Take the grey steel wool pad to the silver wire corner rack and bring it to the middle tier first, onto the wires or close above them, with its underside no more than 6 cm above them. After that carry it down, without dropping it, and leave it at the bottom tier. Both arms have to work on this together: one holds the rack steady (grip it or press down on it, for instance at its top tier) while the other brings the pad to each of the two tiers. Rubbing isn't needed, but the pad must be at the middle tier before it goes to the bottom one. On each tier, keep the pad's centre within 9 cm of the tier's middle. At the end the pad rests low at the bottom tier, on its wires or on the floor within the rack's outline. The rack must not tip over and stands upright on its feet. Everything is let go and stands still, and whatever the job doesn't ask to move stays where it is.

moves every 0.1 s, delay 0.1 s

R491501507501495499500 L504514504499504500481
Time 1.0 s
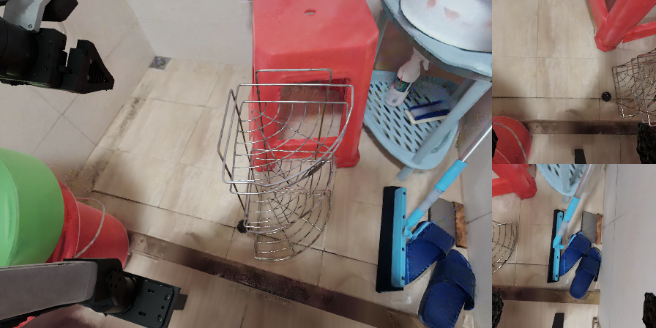C560 R600568287512589544597498477094 L428566330512588546597500475094

R482502513503490499500 L509528508499508500481
R484502513503490499500 L509525507499508500490
R483501514504489498494 L513523509502510499500
R481498516506487497494 L516522512504512497500
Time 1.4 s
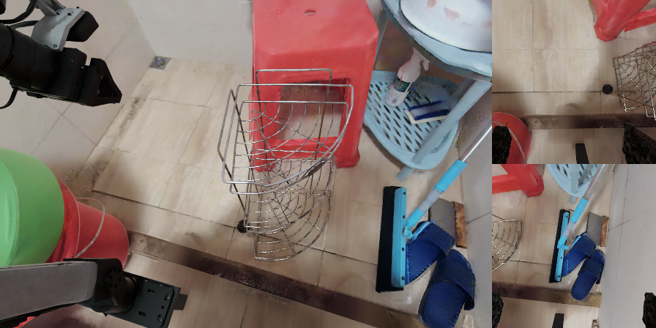C560 R596569289509589545599498483093 L428575331512591540596499472076

R474498520507484497500 L519533512502515496500
R480496515506487498500 L516521509503512496500
R481494515507487498495 L517520510504513496500
R479495516508486498495 L518524511504514496500
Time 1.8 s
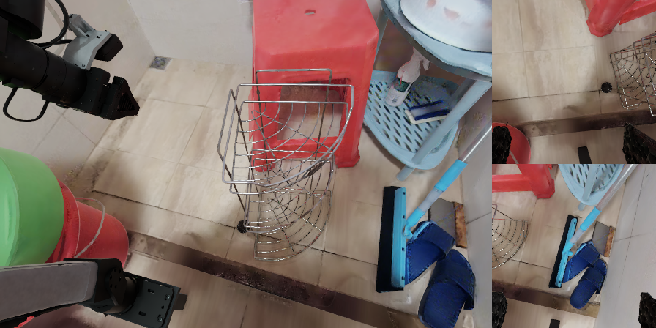C560 R590570294506588548600496495088 L431585334517591538593498463076

R473496519508482499500 L520535509503516495500
R476496515507485499500 L518526508503513496500
R477494516508485499500 L518527509503513495500
R476496517508484499500 L519529511503514495500
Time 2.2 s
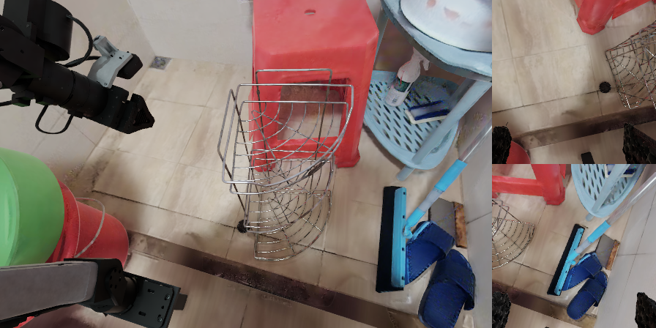C560 R585571298501586551600494507084 L434596335523591536589496454076

R472497519508481499500 L520539509502516495500
R477496516507484500500 L518531507502513495500
R477496517507484500493 L519529506503514495500
R476498518507483500493 L519529507504514494500
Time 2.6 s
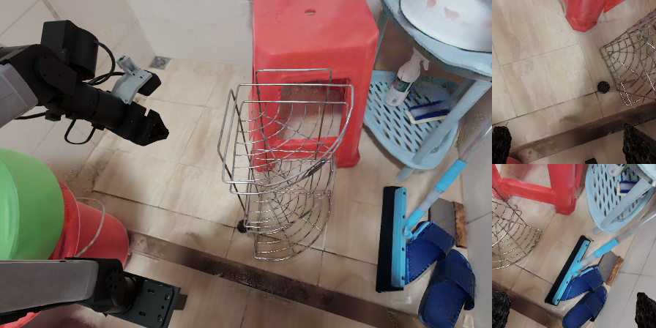C560 R579570302495583555598492520083 L437607336528590532584493445076

R472500521507481499500 L521538505503515494500
R476501518506484500500 L518531503502513495500
R476501519506484500500 L519529503503513495500
R475500519506483500500 L519529504504514494500
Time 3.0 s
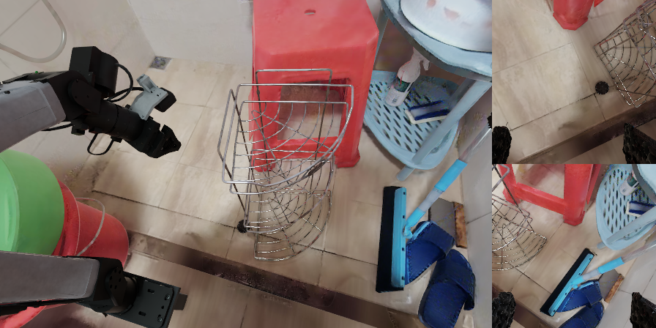C560 R573571306489581558594489533078 L440619337533590529577491437076

R472501521506481500500 L520538501503515494500
R476501517505484500500 L518531500502513494500
R476499517506483500493 L519529500503513494500
R474498518507482500493 L520529500504514494500
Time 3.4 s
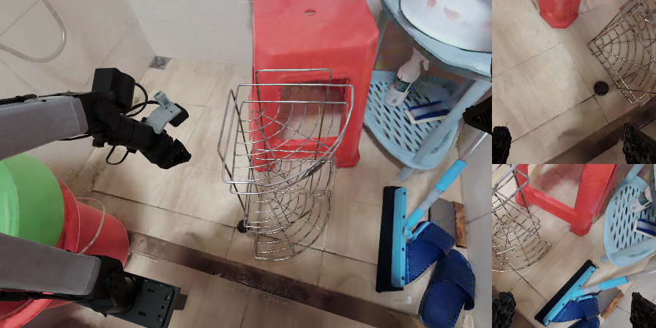C560 R567572310482579558588487546075 L443631337539589526570490429076

R471499520507480500500 L521538497503515494500
R475498517506483500500 L518531495502513494500
R475496517507483500500 L517530496504513494500
R474494518508482500500 L518529496505514493500
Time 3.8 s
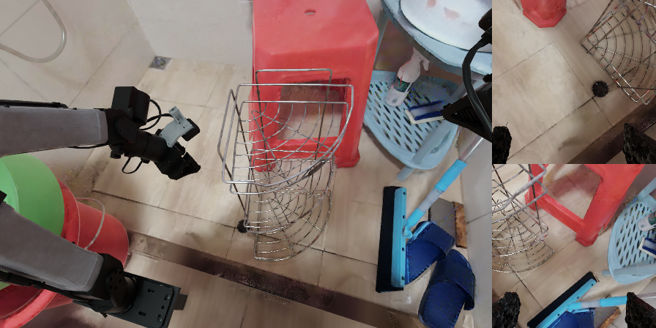C560 R562574314476579557581485556072 L446642336543588522563489423076

R470492520509480500500 L520537493504515493500
R474491517508483501500 L518530492503513494500
R474488518509483501492 L518528492504513493500
R472486519510482501492 L519528493505513493500
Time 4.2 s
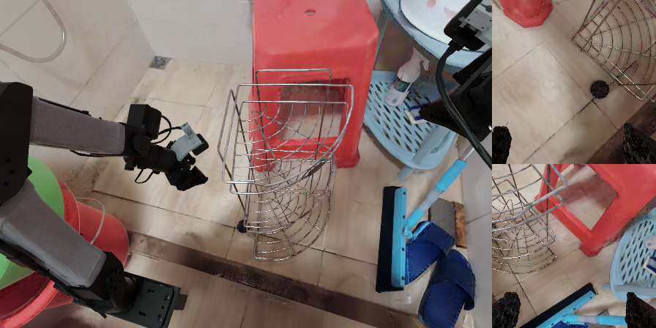C560 R556576318469578554573482566070 L449653334547586519555488417076

R469486522511480501500 L520536489504514492500
R473488518509483501500 L518529488503512493500
R473489517509483501500 L517528489504512493500
R472487517509482501500 L518528489505513493500
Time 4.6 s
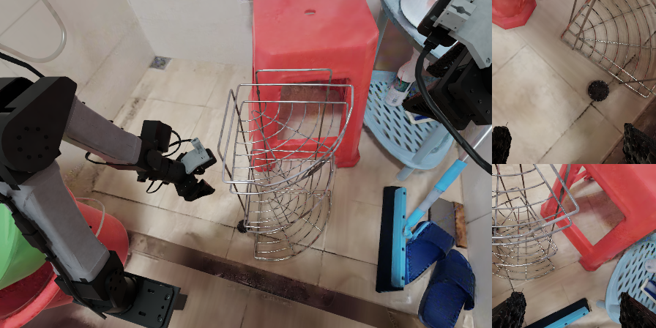C560 R550576322463576553563479575064 L452665331551585516546489412076

R468487520510480501500 L520535485504514492500
R472488517509483501500 L517528484503512493500
R472490516509482501493 L517526484504512493500
R471489516509481501493 L518526485506513492500
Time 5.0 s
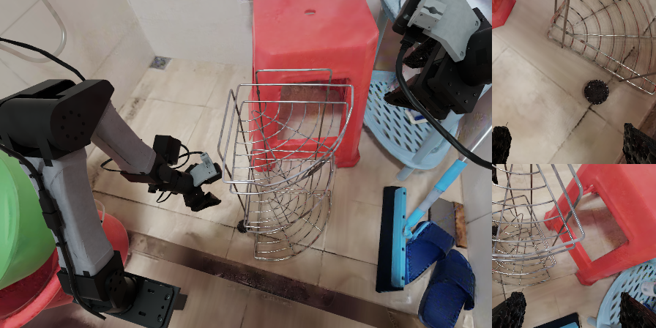C560 R544577327456575550550474582061 L456676328555583513537490407076

R467489519509480501500 L519534481505514492500
R471490515508483502500 L517526482503512493500
R471492513507482502495 L517524484504512493500
R470492514507482502495 L519524487506512492500
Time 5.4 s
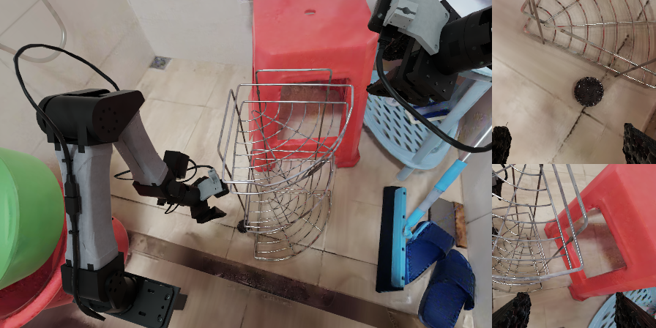C560 R538577332451573548539470587057 L458687322557581509528491404076

R468491516507481501500 L519529484506512491500
R470494510505483501500 L517525483504511492500
R474496506503484501500 L516518488505510492500
R478497502502486502500 L516512492505509492500
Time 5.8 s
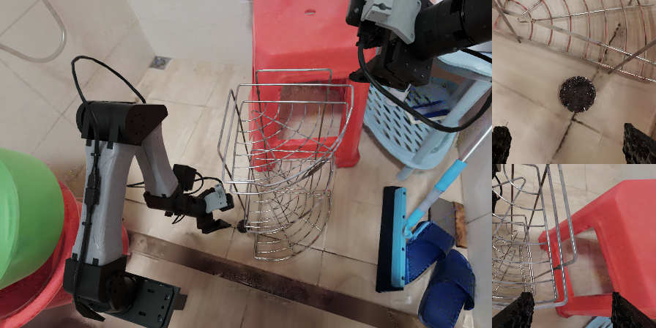C560 R531576338445570545526463589053 L461697317561579507519494402076

R479497501501487502500 L515511491504508493500
R480499499500488502500 L513510488502507494500
R481499498500489502500 L511508488501507494500
R482499497499490502500 L510507489501506494500
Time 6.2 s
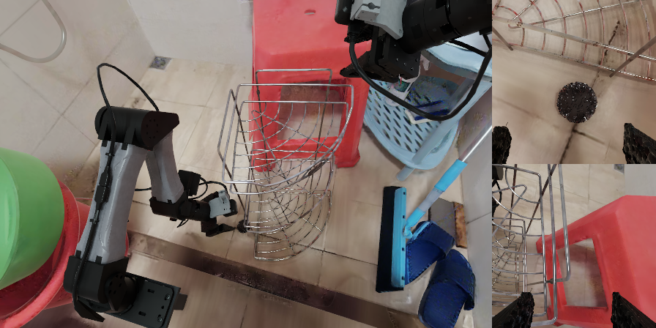C560 R528575341443570544520460590053 L464701316563578508514498401076

R484499496499491502500 L509506489500506494500
R484499497499491502500 L509506487499506495500
R484499496498492503500 L509506487499506495500
R485499496498492503500 L509505487499505495500
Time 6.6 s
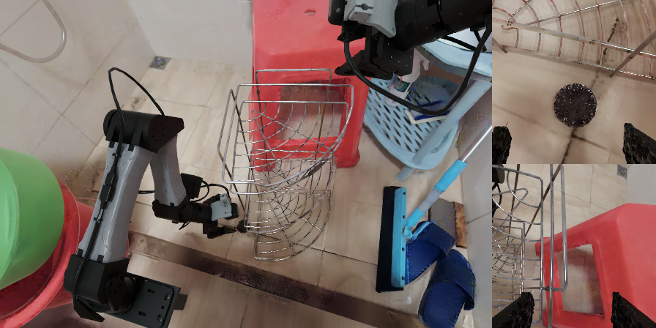C560 R526575342442570542515459590053 L465704316564577508512501401076

R487500495498493503500 L507503488498504495500
R488500493498494503500 L507501489498504496500
R489499493498495503500 L506499491498503496500
R489499493498495503500 L506499490497503496500
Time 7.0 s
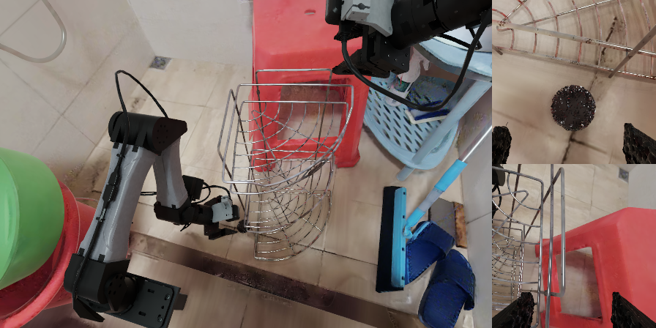C560 R525576342441570541513458590053 L465705315564576508510502401076

R489499493498495503500 L506500490497503496500
R491499494498496502500 L506500490497503496500
R494500497498497502500 L504500490497503497500
R497500498 L503500492498502498500
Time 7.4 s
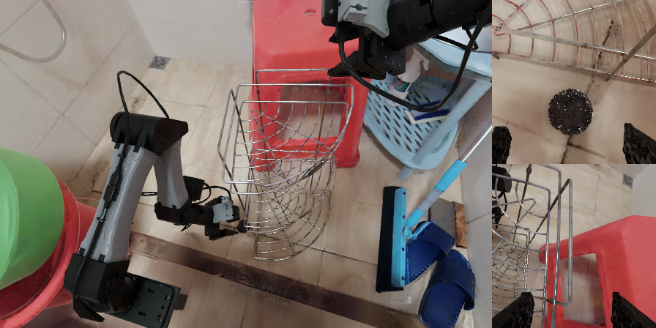C560 R523575341438569538511460591053 L466705314566575507509501400076

L501500496
L500500496
L499501498
hold
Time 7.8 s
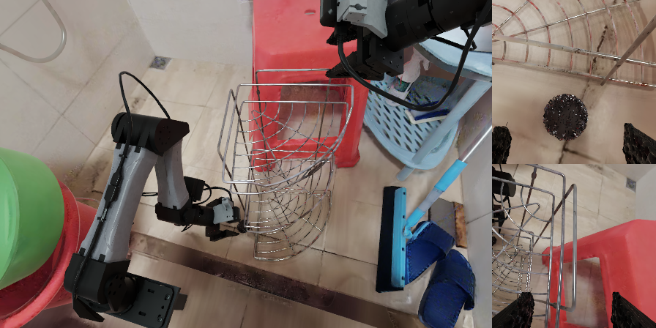C560 R522575340437569536510461592053 L467704314568574505508500400076

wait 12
R493508506 L504511501
R485517511 L508523502500500499500
R478525516501501499500 L511532501
R474530519 L513533504
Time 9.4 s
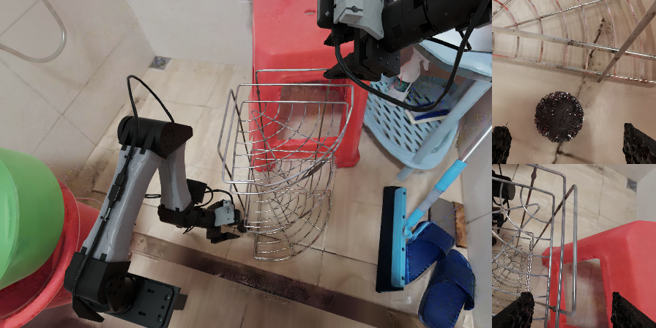C560 R520577341436569536509461592053 L468710312567574503506499400076

R478530518 L512524507501498498500
R485527517501504498500 L510518507501498498500
R493519514501504499494 L507509507501498498494
R498512511501504499494 L506502506501498499494
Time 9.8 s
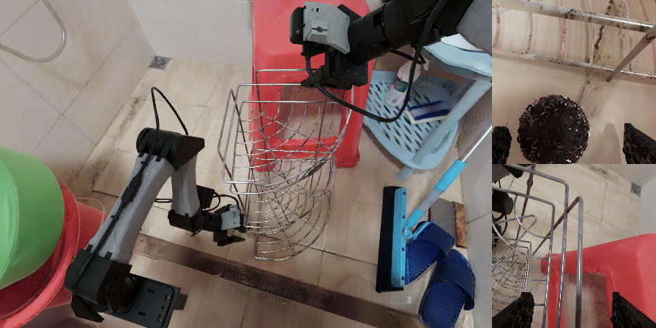C560 R513584344436568535508461592051 L470720313568573503506498400074

R500509508501504499487 L504498505501498499487
R501510506500503498487 L504497505501499499487
R501510506500503498487 L503497505501499499487
R501510505499503498487 L503498505501499499487
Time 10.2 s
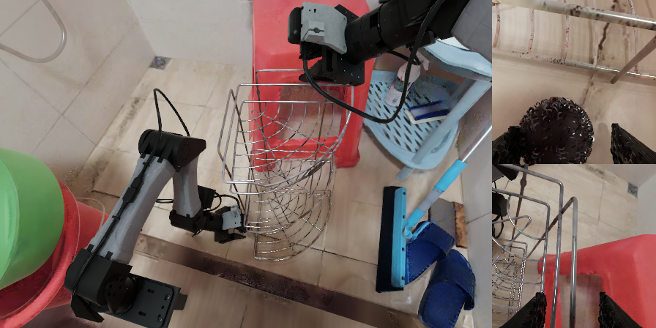C560 R513583345436568536508460591035 L471720313568573503506498400058

R500510504499503499487 L503498504501499499487
R500508502499502499487 L503498504501499499487
R500505501500501499487 L502498503501500500487
R499499501501500500489 L501499502501500500487
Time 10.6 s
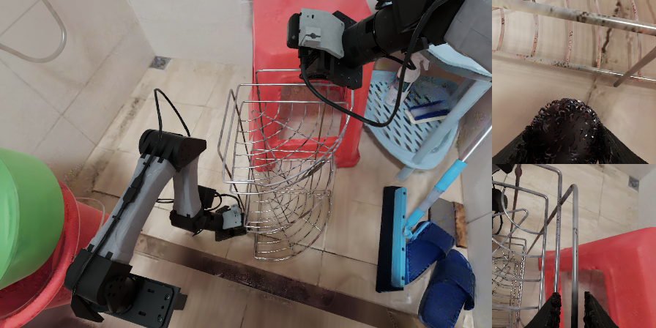C560 R513586346438569537510460591016 L471719313569573504507499400039

R499498501501500500492 L500499502501500500487
R500498499500500500494 L500499502501500500487
R500498499500500500495 L500499501501500500494
R500499499500500500495 L500499501500500500494
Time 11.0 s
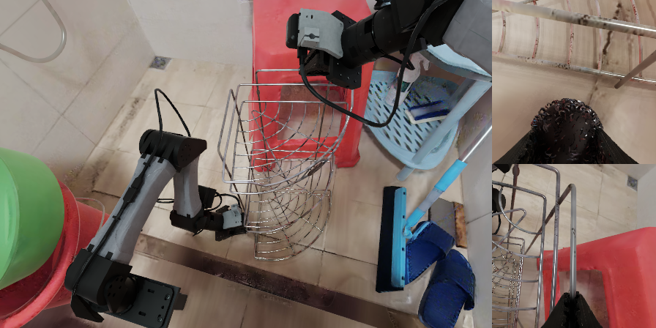C560 R513586346438569537510460591006 L472719314569572504507499400034

R500499499500500500495 L500499501500500500494
R500499499500500500504 L495487499500499501504
L491476499500498502500
R500500499 L489469499500497503500
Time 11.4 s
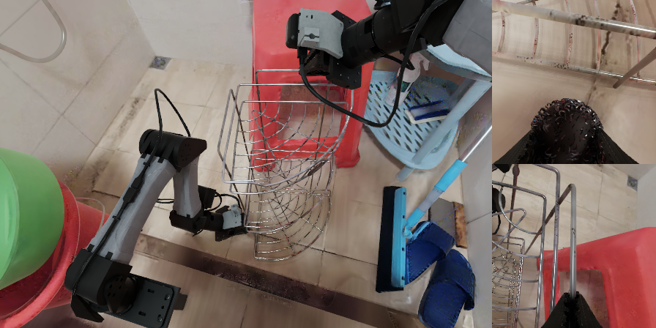C560 R513586346438569537510460591006 L471718312569573504507498400034

L493475507502497502500
L492480510503497502500
L490484507502497503500
L489483504501497503500
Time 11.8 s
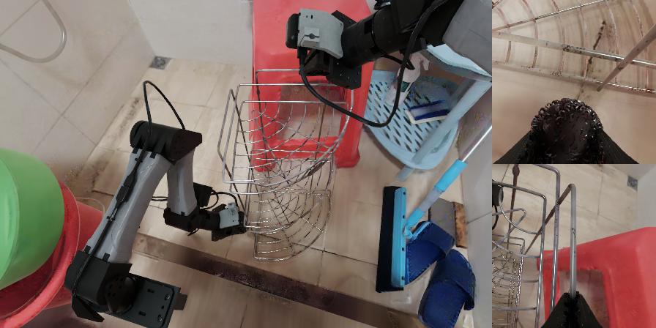C560 R513586346438569537510460591006 L470710311568574504509498400034

L490484506501497503500
L491487506501497503500
L491489504501498503500
L491490501500498503500
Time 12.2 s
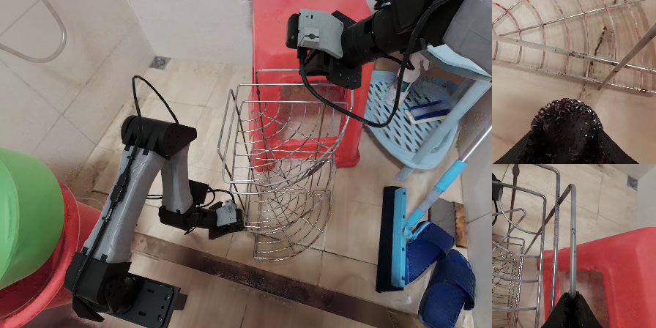C560 R513586346438569537510460591006 L469706312567574506510499401034

L490490501500498503500
L491490502500498503500
L492493503500498503500
L493496503
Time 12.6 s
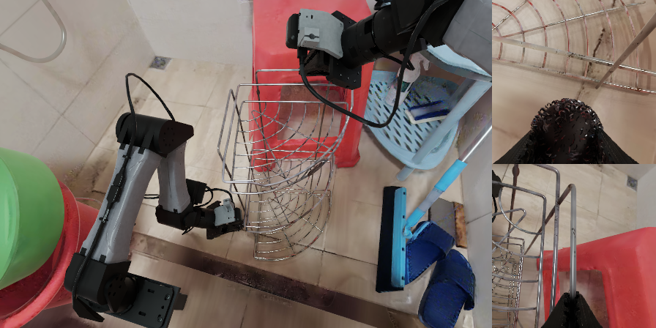C560 R513586346438569538510460591006 L468704312567574507511499401034

L493498502
L493498501
L493498501
L493498501
L495498501
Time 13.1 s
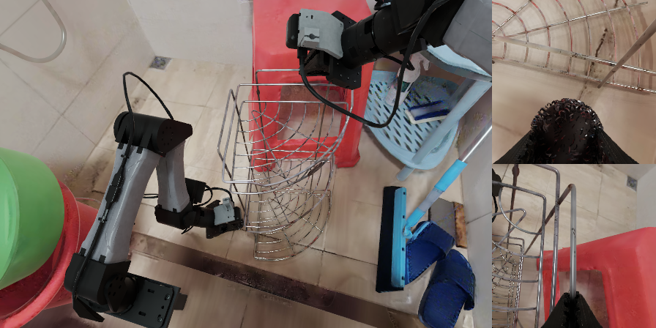C560 R513586346438569538510460591006 L467703313566575508512500401034

L497499500
L498500499
L499501498
hold
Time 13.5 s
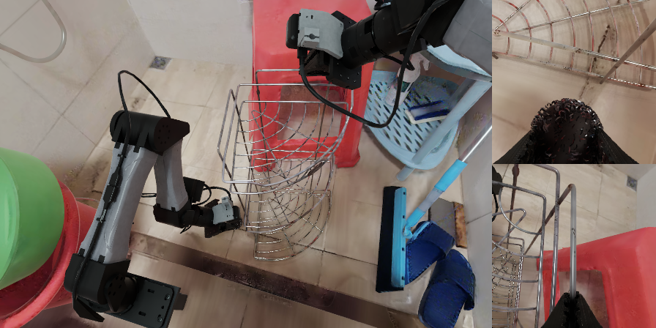C560 R513586346438569538510460591006 L466703313565576508512500401034

hold
hold
L497492500498497502500
L493484500496493504500
L488474500494487507500
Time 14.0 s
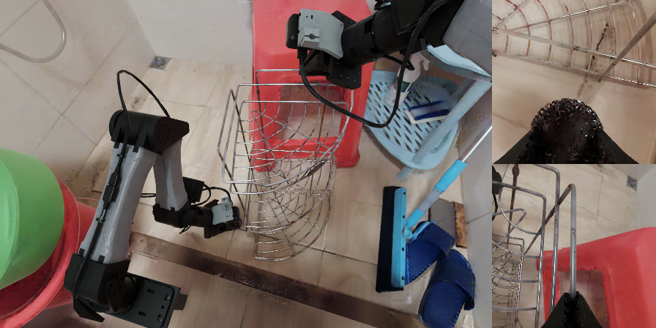C560 R513586346438569538510460591006 L465702312564577508513499401034

L485470501492483509500
L483469499490479511500
L482469497489477512500
L482470494488475513500
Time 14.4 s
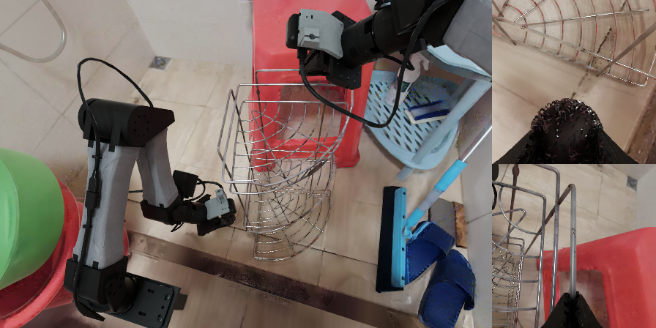C560 R513586346438569538510460591006 L461690313556582512527496404034

L482472490488474513500
L484473487488474513500
L484474484488474512500
L485474483489473512500
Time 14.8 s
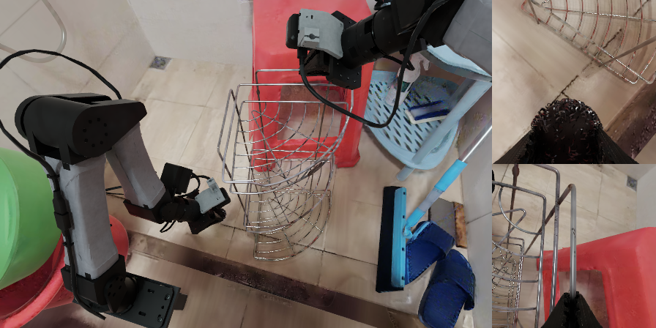C560 R513586346438569538510460591006 L457678311544588517549493413034

L485474481490472512500
L485475478491471512500
L485476476492470512500
L483477472493469511500
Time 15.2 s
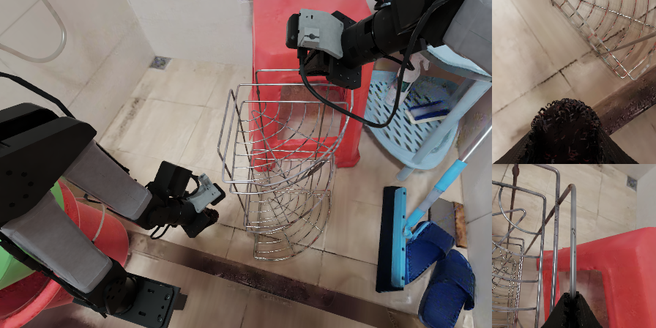C560 R513586346438569538510460591006 L454665305530593522570494429034

L482477470494468511500
L483479468496468510500
L485480468497468509500
L491484468500472507500
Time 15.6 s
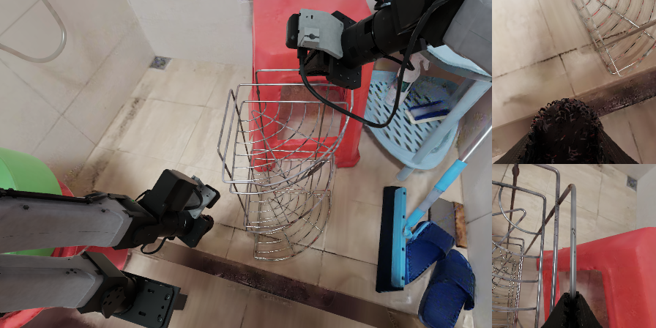C560 R513586346438569538510460591006 L454657298522594526583496444034

L497486470503475505500
L507488475506480503500
L516487481508482502500
L518486493509484500500
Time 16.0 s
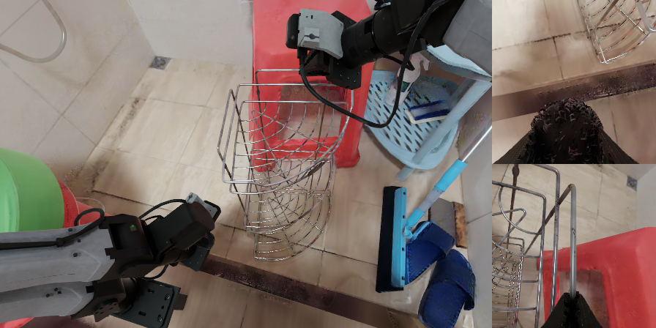C560 R513586346438569538510460591006 L457653286516595529589499454034

L530482499512486497500
L537482500514487496500
L543482496515490496500
L533485501513491495500
